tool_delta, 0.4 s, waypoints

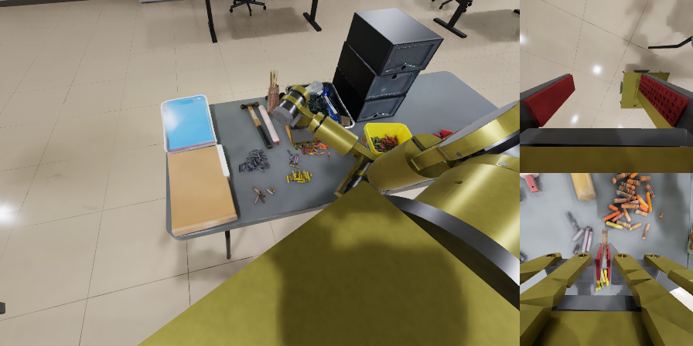R 193 735 642, 22 95 21, 97 -22 -3, 6. L -597 572 16, 0 100 -1, 81 0 58, 83. Base. Head -35 54. Camera 824, 0 81 58, 100 0 0

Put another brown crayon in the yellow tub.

R625692468477510565494 L500500500 B500500500 E500500
